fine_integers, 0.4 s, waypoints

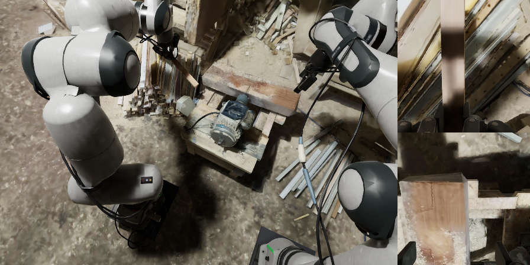R 609 -94 386, -18 14 -97, -98 6 19, 89. L 602 483 271, 0 -3 -100, 89 -46 1, 24. Camera 46 79 1093, 30 13 -95, 41 -91 0
60894,-9369,38639,20904,-22608,-3514,8864,60152,48320,27061,26653,16178,-251,2403

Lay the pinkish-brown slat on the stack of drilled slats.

60880,-9332,38638,20918,-22608,-3510,8873,63128,57296,26668,28846,8484,-665,28
